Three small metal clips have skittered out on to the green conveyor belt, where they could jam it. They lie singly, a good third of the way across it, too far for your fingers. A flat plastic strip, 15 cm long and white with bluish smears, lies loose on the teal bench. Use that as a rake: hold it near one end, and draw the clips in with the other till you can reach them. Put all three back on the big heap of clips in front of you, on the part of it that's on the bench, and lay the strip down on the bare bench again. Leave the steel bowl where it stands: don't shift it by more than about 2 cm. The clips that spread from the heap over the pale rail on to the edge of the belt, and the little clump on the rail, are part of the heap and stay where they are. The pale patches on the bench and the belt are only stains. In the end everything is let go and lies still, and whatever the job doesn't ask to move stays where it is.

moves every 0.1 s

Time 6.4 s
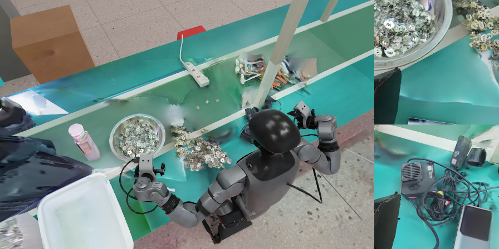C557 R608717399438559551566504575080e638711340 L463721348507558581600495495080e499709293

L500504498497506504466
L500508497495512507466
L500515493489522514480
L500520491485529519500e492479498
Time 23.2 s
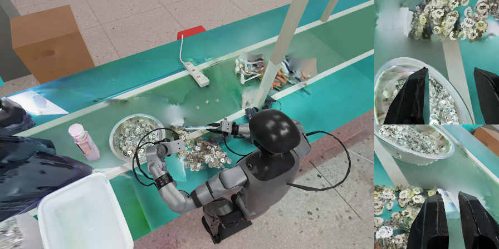C557 R522724394406521527517461591013e611711384 L479724369524578558523554419036e491700303

R518508544482529500490 L487486490503496499500
R519509544482529500490 L494492497502498499500
R520510545481530500490 L498497500
R521511545481530499490 L498499499
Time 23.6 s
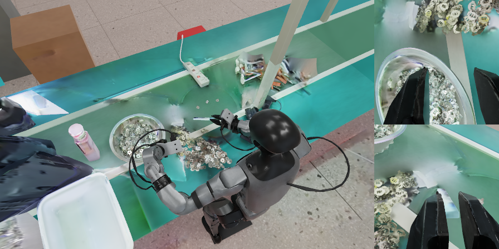C557 R528726410420528553549482585013e611713382 L477722368523576561526556421036e491697301

R520512544481529499490 Le500492497
R521513543481529499490 Le500491497
R517510535485524499490
R514508527488518499490
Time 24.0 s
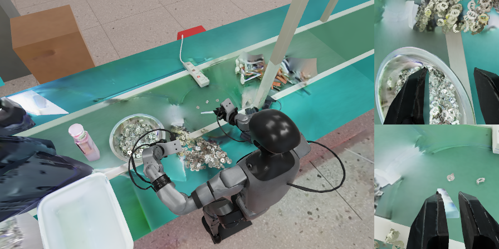C557 R534729423439541568574498567013e606715382 L477721367523576560526555421036e490696301

R509505515494510499490
R505503507497504499490
R502501502
hold
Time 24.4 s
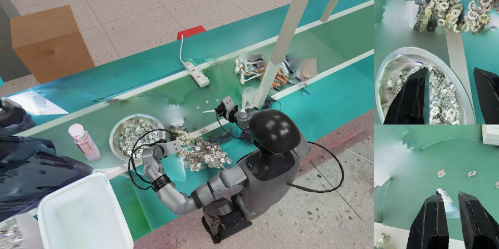C557 R535730426443544570578501563013e605715383 L477721367523576561526555421036e490696301

hold
hold
R496498506
R492496512
R482499523
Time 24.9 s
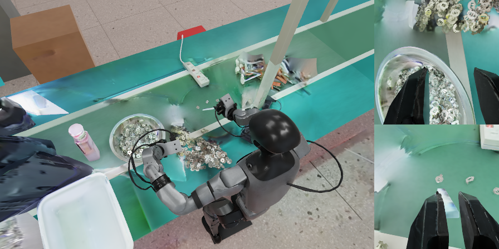C557 R533729429444544570578500563013e602713384 L477721367523576561526555421036e490695301

R476503531500501499490
R473508537
R476511540
R482513533
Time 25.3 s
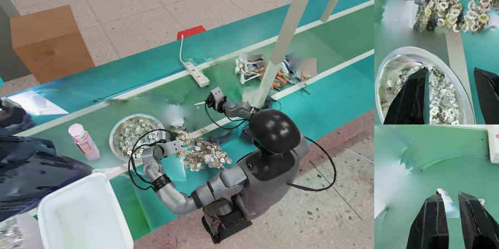C557 R523730440444544570578501562013e591709387 L477721367523576560526555421036e490695301

R489513526
R496512514
R499509506
R501507500
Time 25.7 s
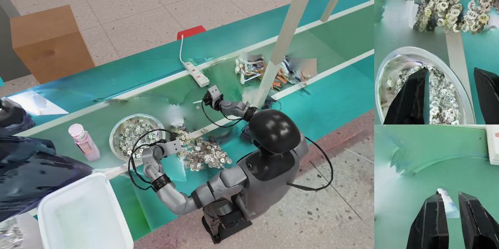C557 R522734445445545571579501561013e586707387 L477721367523576560526555421036e490695301

R500508497
R502508495
R503509493
R504508491500498497490
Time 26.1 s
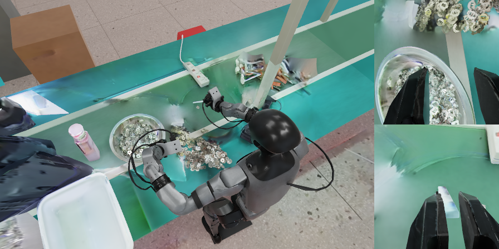C557 R522735444444543571579501561013e587709387 L477721367523576560526555421036e490695301

R504505492499499497490
R505504491499499496490
R505503491498499496490
R506503490497499497490
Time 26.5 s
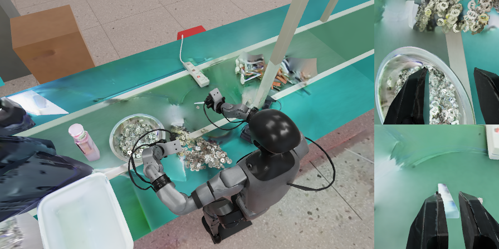C557 R524736442445545570579499562013e589710387 L477721367523576560526555421036e490695301

R506502490497499497490
R505502490497499498490
R505502490498499498490
R505501490498499498490
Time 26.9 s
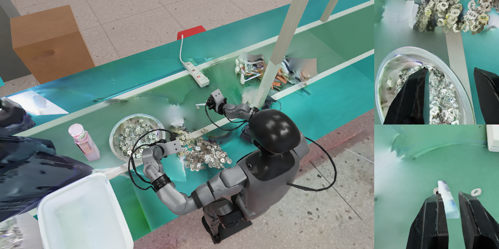C557 R526736439446548569579499562013e592710387 L477721367523576560526555421036e490695301

R505501491498499497490
R505501491497500497490
R506501491497500498490
R506502491497500498490
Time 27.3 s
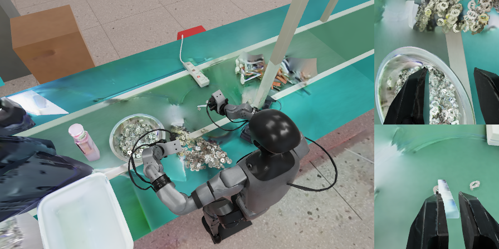C557 R528736437447551568579499562013e594711387 L477721367523576561526555421036e490695301

R506502491497499498490
R506502491497499498490
R506502490497499498490
R506501490498500497490
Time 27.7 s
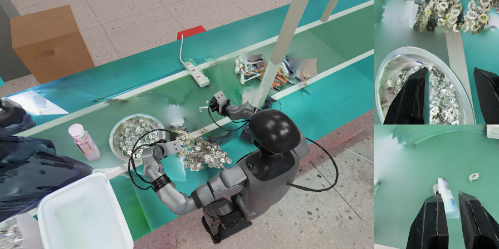C557 R530735434448554567579499562013e596711387 L477721367523576561526555421036e490695301

R506501491498500497490
R506502491497499498490
R506502492497499498490
R506502491497499498490
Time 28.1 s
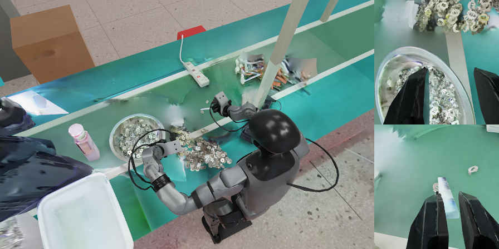C557 R532735432449556565579499562013e597711387 L477721367523576561526555421036e490695301

R507502491497500497490
R507502490
R508503490
R508503489
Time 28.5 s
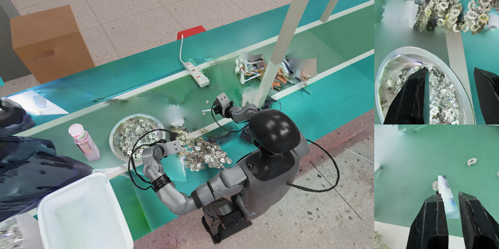C557 R534735429450558564579499561013e599712386 L477721367523576561526555421036e490695301

R508503489
R508503489
R508503489
R508502489
